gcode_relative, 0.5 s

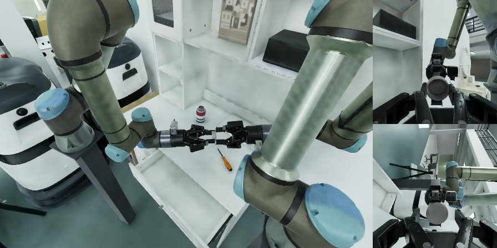R 241 -127 320, -35 92 -14, -5 13 99, 71. L 233 -109 313, 36 -92 14, -93 -36 0, 44. Camera -261 -226 870, 65 31 -70, 43 -90 0

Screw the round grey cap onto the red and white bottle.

T1 G91 G1 X-0.7 Y1.9 Z-0.8 A0.0 B0.0 C0.0 S70.2
T2 G91 G1 X0.0 Y0.0 Z0.0 A0.0 B0.0 C0.0 S4.0
